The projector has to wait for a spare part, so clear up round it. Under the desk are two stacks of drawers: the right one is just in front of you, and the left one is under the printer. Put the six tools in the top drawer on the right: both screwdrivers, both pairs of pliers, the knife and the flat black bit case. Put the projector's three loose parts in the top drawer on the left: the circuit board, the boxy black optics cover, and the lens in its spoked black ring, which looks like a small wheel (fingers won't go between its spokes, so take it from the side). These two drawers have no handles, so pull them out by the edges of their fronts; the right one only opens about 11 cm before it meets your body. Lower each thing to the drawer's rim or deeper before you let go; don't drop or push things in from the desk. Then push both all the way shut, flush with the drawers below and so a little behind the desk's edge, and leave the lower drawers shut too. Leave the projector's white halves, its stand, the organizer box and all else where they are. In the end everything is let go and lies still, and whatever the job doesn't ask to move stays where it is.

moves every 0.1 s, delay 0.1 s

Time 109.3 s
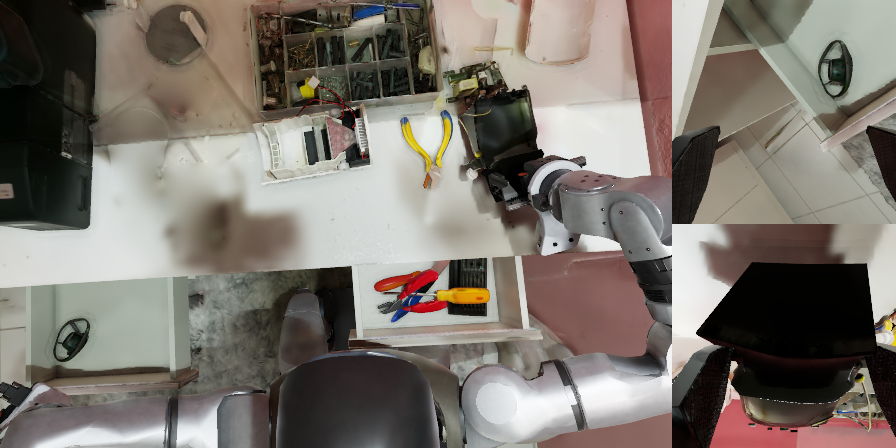C582 R557660287489591540404500472069e579611233 L380665213460578549552563442081e425611210

R500496501
R500496501
R501497501
R501498500
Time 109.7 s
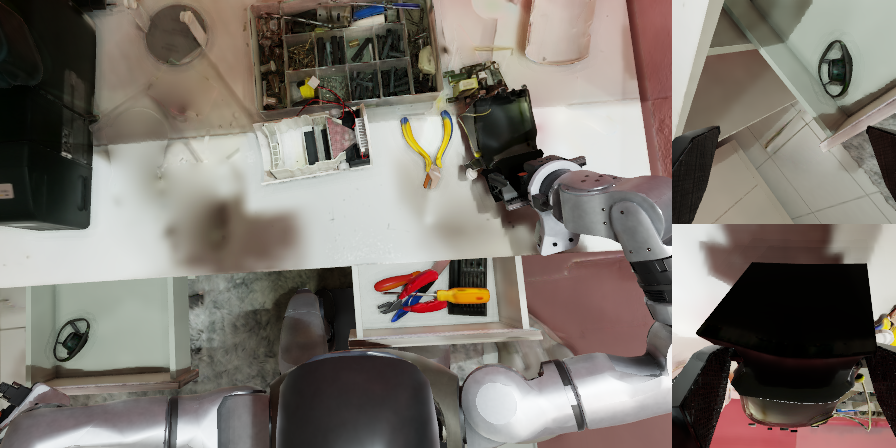C582 R556659287488591541404500472069e579611233 L380665213460578549552563442081e425611210

R501498500
hold
hold
hold
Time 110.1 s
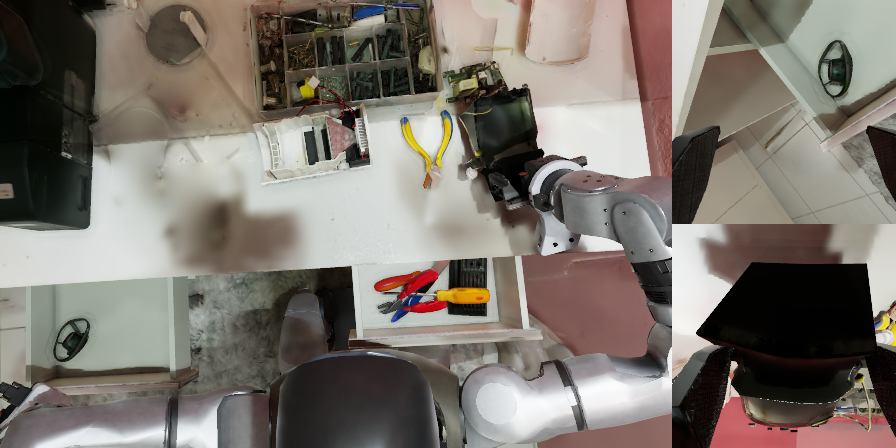C582 R557659287488590541404500473069e580611232 L380665213460578549552563442081e425611210

hold
R488489492503493501490
R476477483505485502490
R466472477505480502490
R462474474504478503490
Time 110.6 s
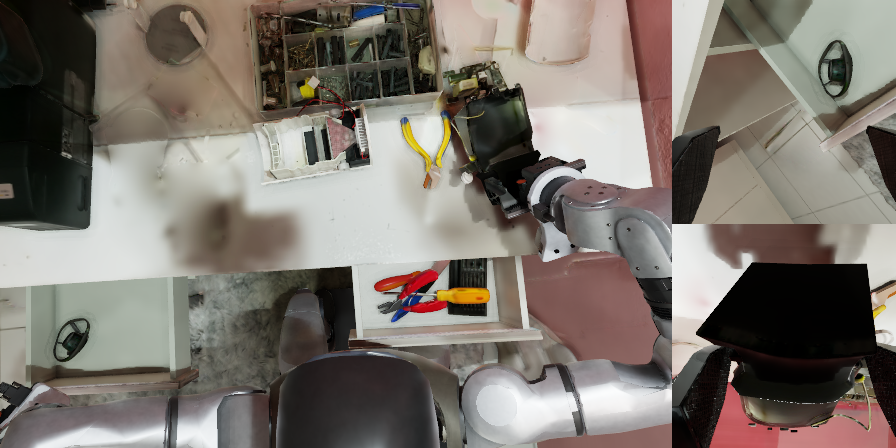C582 R551651283481587545408500461069e580609229 L380665213460578549552563442081e425611210

R464479475503479503490
R466481477503481503490
R475488483501486502490
R474490483501486502490
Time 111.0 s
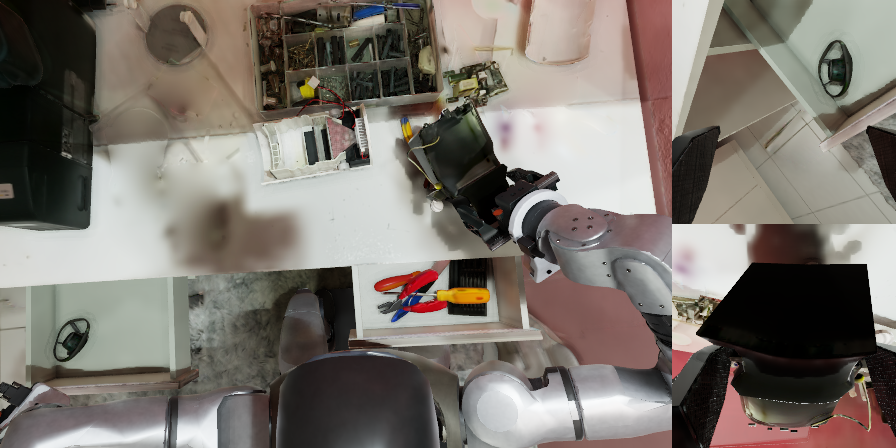C582 R538643275467584544420500440069e580608228 L380665213460578549552563442081e425611210

R469491482500483501490
R473493485500485501490
R470496485499484501490
R467497485499483501490
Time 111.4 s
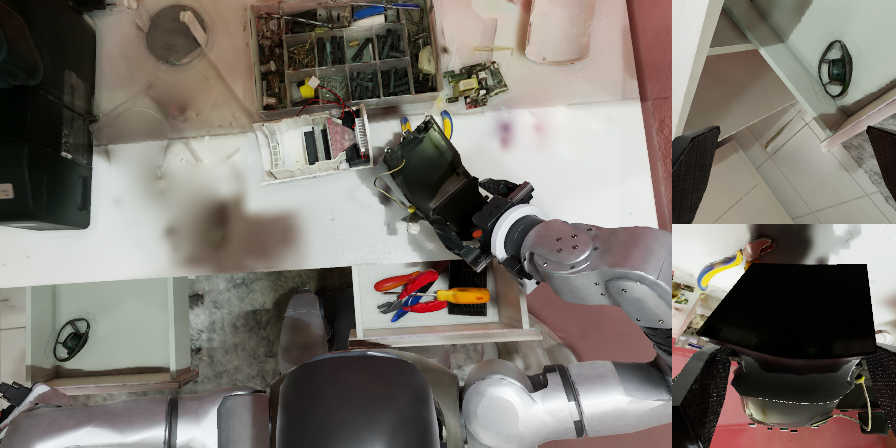C582 R529639271458582539432500427069e579607231 L380665213460578549552563442081e425611210

R470499487499485501490
R469503488499486501490
R465506488499484500490
R467505489498485500490
